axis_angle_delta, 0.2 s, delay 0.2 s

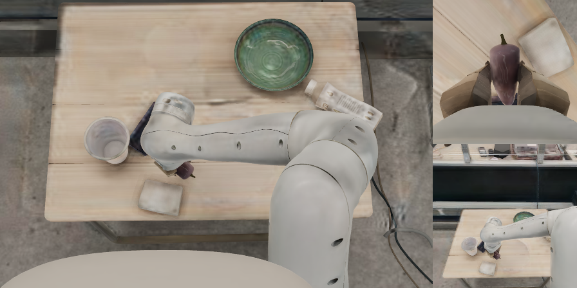R 487 43 84, 0 -1 -100, -68 73 0, 36. Camera 155 -30 1340, 29 -1 -96, -5 -100 0

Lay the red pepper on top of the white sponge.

position: -5.9 3.7 0.0; rotation: 0.12 0.01 0.99 4.3; gripper: 0.0
